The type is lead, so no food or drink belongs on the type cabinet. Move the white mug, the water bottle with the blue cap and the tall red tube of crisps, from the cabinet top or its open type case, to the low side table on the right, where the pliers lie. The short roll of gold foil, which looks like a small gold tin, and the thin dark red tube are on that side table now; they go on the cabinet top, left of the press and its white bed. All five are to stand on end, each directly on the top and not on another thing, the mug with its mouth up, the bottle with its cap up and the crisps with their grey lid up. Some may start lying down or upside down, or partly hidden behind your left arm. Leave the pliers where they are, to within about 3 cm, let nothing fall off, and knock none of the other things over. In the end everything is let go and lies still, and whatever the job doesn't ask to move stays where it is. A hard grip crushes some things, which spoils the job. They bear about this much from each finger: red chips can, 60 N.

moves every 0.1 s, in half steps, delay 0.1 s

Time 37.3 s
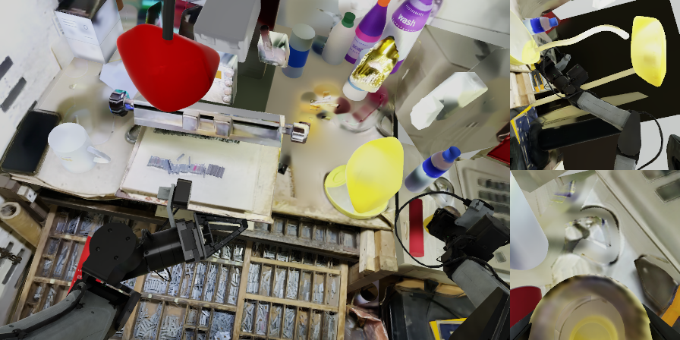C559 R657693337538556574587505451057 L515634301594497535505402479095

R473376482518500509490 L519496527
R464390480518500511490 L512498522
R450406470515500516490 L509498519
R439404464516500520490 L509498517
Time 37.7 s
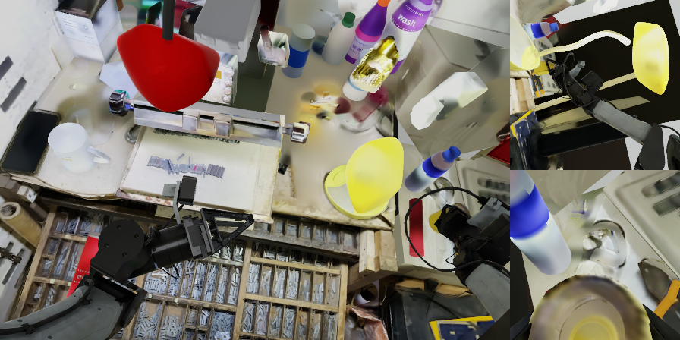C559 R651681333535555576586514450057 L517634303593497537506402479095

R452404478516498513490 L509498515
R448400478519498515490 L509498515
R436408472519498519490 L506498511
R425410464520498523490 L503500506
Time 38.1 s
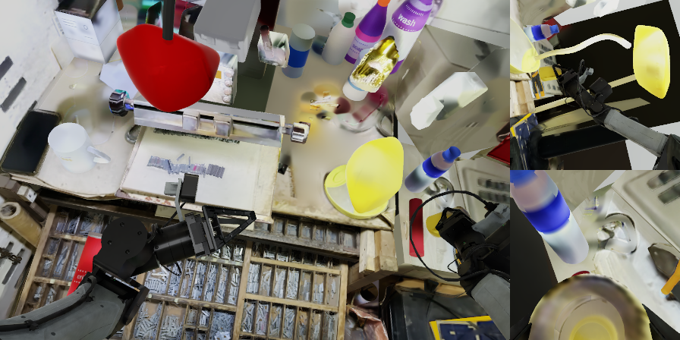C559 R645674327530556577583525449057 L518633304593498538506402479095

R441418476517498517490
R436416480519498517490
R423420477519496519490
R410422471520496523490
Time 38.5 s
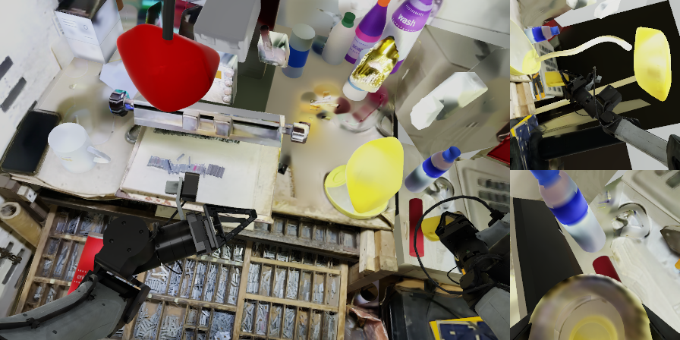C559 R637668322525555579578537449057 L518633305592498538506402479095

R428426482521496517490
R428426484521496519490
R419432477522498523490
R406434471523498527490
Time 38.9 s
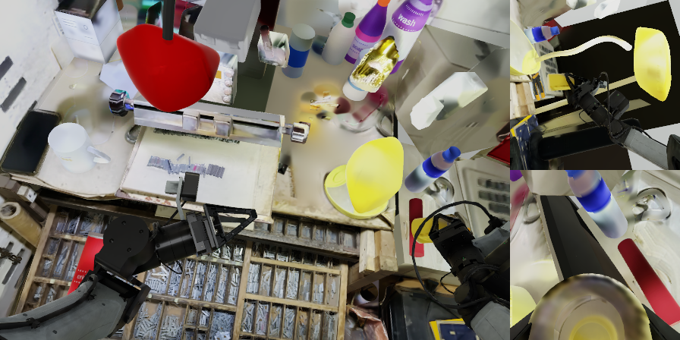C559 R627662318520553582572549451057 L518633305592498538506402479095

R426438482519496519490
R426440482520496521490
R419446477520496525490
R402448472521496529490
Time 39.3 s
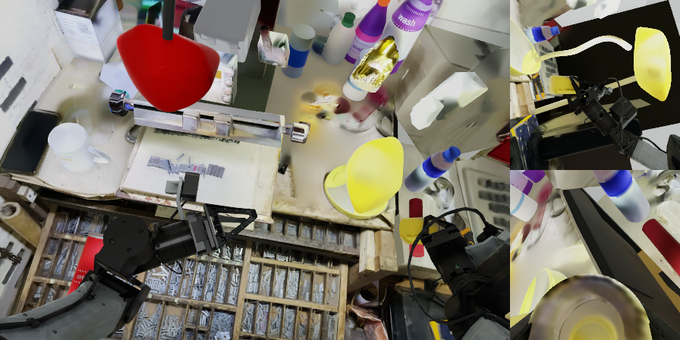C559 R616658314514550586565561454057 L518633305592498538506402479095

R426450482520496521490
R426452480520498521490
R421454475518498525490
R403456468519498529490
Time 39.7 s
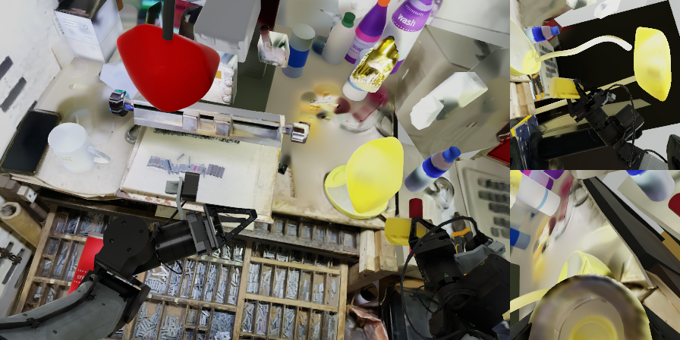C559 R605655311508545589556572458057 L518633305592498538506402479095

R430456479518498521490
R431458477518498523490
R424462472518498525490
R407460467519498529490
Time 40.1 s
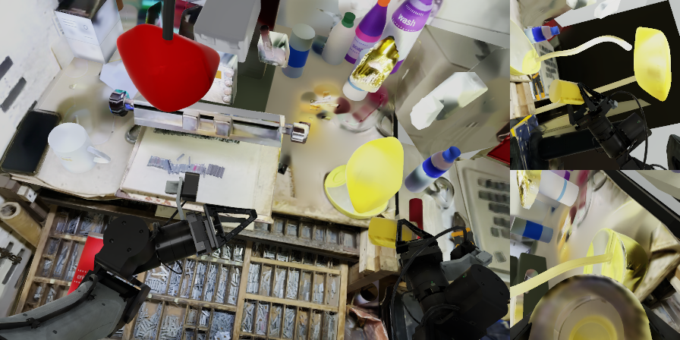C559 R594651309502540592546581463057 L518633305592498538506402479095

R403456468521498531490
R409456467522500533490
R417462463518502533490
R419464467518504535490
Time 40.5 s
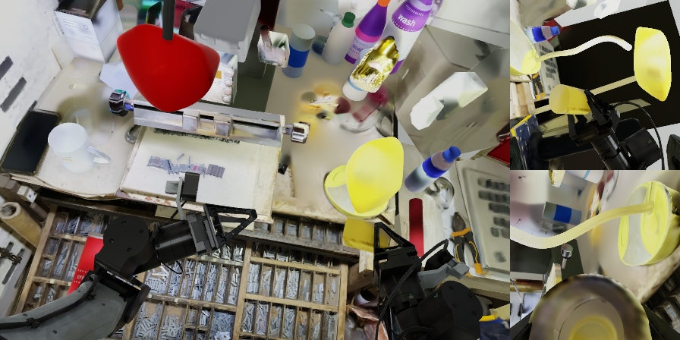C559 R578647305493531595533590473057 L518633305592498538506402479095

R420462471518506535490
R426466472518506533490
R429466478516508536490
R431466485516508536490
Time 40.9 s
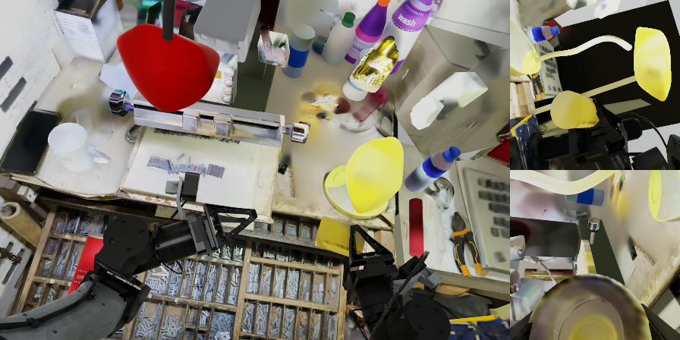C559 R563642302486522597517597481057 L518633305592498538506402479095

R433468489514508536490
R443472498512508534490
R452482502507510531490
R461490507504510526490
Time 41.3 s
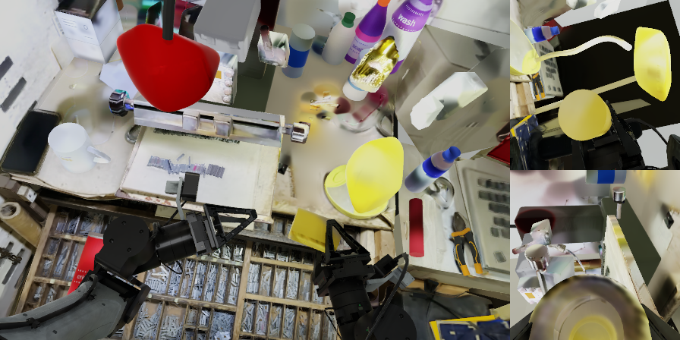C559 R549637303482512598500599487057 L518633305592498538506402479095

R469486507506508521490
R485476509509508515490
R488470510510508512490
R486468513512506510490
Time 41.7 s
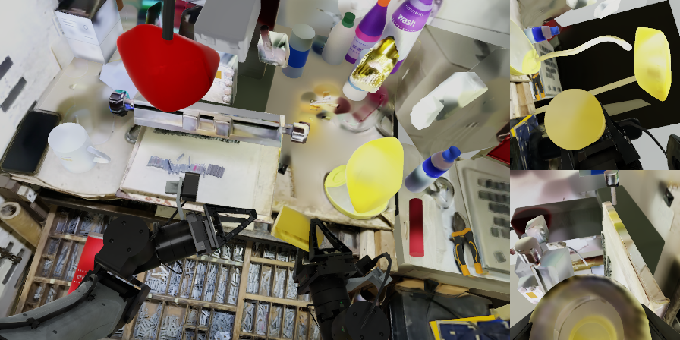C559 R543639304482513598490598485057 L518633305592498538506402479095

R484468511512506508490
R488470510512504508490
R488468510512504508490
R488470510511504506490
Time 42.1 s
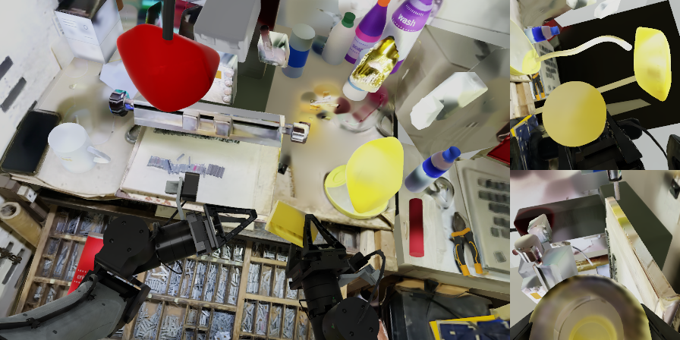C559 R541639305483511598485598487057 L518633305592498538506402479095

R485470509509504507490
R491470506509504505490
R496470503511504504490
R500474502509504503490
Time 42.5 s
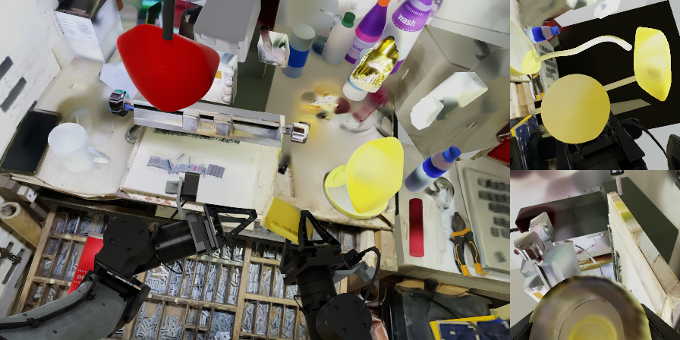C559 R538638307483510598483598487057 L518633305592498538506402479095

R500474500508504501490
R500474500508502501490
R498474500508502501490
R500476500508502501490
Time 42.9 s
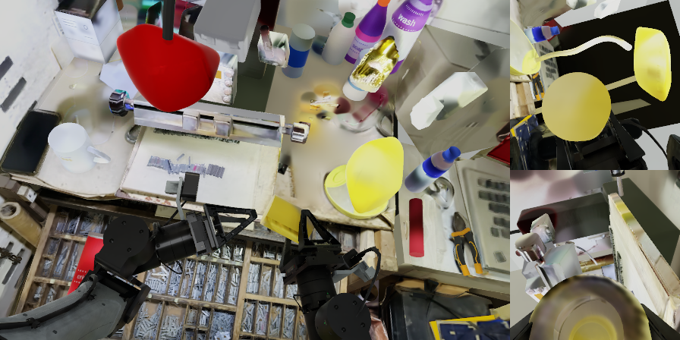C559 R538638307483509598482598488057 L518633305592498538506402479095

R500478498508502501490
R502482498506500499490
R500486498
R500488498
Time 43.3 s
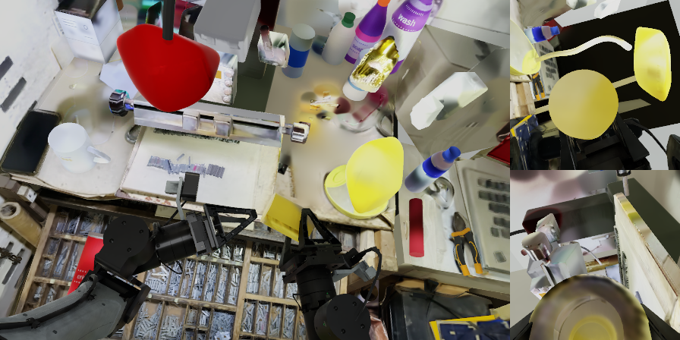C559 R538637307484507598481598490057 L518633305592498538506402479095

R500492498
hold
hold
hold
